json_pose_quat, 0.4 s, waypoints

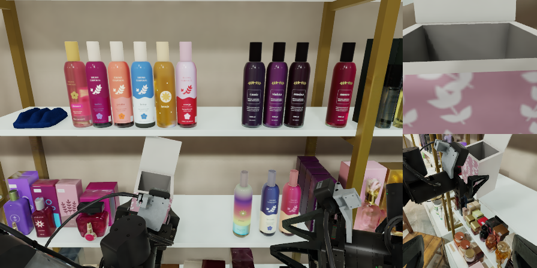R 240 -150 197, 49 86 -17, 87 -50 -2, 73. L 413 107 141, 99 4 10, 7 -96 -26, 84. Camera -124 -7 498, 95 -1 -32, -1 -100 0
{"right": {"position": [0.240, -0.150, 0.197], "rotation": [0.329, -0.667, -0.378, -0.552], "gripper": 0.073}, "left": {"position": [0.413, 0.107, 0.141], "rotation": [0.114, -0.668, 0.075, -0.732], "gripper": 0.084}}

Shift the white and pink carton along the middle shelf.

{"right": {"gripper": 0.074}, "left": {"position": [0.461, 0.139, 0.116], "rotation": [0.095, -0.722, -0.086, -0.679], "gripper": 0.070}}
